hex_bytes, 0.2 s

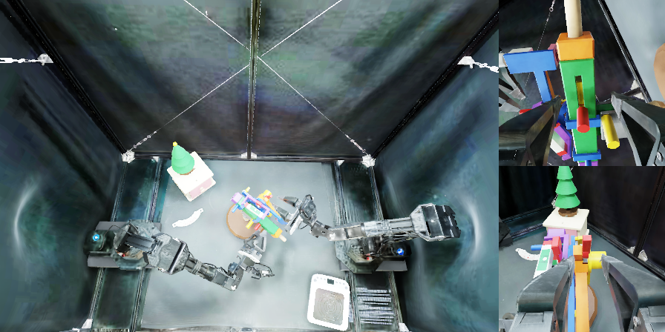R 121 980 333, -80 16 58, 58 1 81, 26. L 71 1122 251, 56 0 83, -34 91 23, 51. Camera 1256, 2 90 44, 100 -2 0

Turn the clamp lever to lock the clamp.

7FC80385C80A7FE80398C8008008008008008002CB
